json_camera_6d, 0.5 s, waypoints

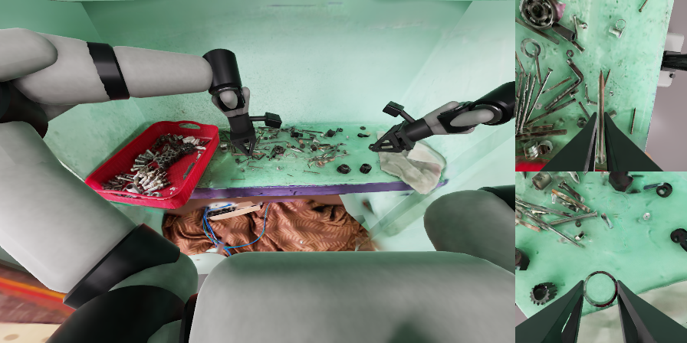R 409 -86 552, -44 29 85, 69 -50 52, 36. L -28 -61 510, 19 67 72, 11 71 -69, 8. Base. Camera 391, 1 -69 -72
{"right": {"position": [0.409, -0.086, 0.552], "rotation": [-0.579, -0.815, -0.022, 0.688, -0.503, 0.523], "gripper": 0.036}, "left": {"position": [-0.028, -0.061, 0.510], "rotation": [0.976, -0.211, -0.057, 0.114, 0.712, -0.693], "gripper": 0.008}, "base": [0.000, 0.000, 0.000]}

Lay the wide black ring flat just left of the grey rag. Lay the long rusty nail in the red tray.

{"right": {"position": [0.399, -0.044, 0.545], "rotation": [-0.598, -0.800, -0.054, 0.661, -0.530, 0.531], "gripper": 0.026}, "left": {"position": [-0.089, -0.071, 0.502], "rotation": [0.917, -0.384, 0.111, 0.360, 0.672, -0.647], "gripper": 0.002}, "base": [0.000, 0.000, -0.001]}
